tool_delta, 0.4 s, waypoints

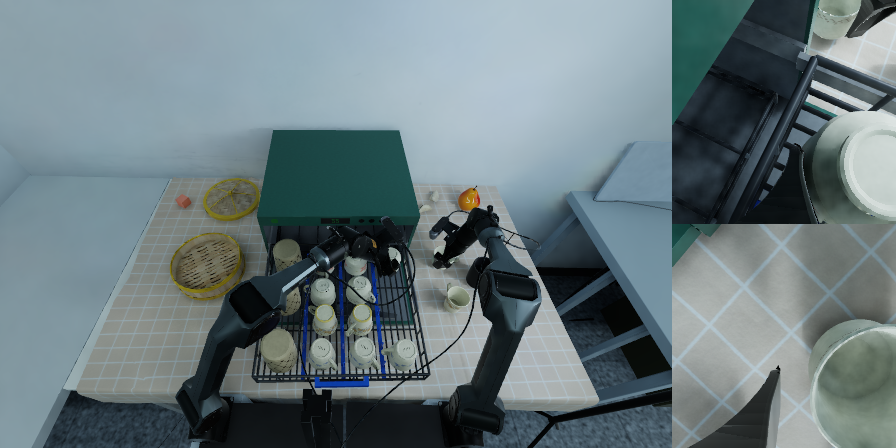R 369 837 540, -13 98 13, 69 0 72, 94. L 165 742 470, 57 77 28, 44 1 -90, 64. Camera 897, 1 78 62, 100 -2 0

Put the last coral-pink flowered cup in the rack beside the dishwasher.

R500500504500500500501 L498505503499500501487
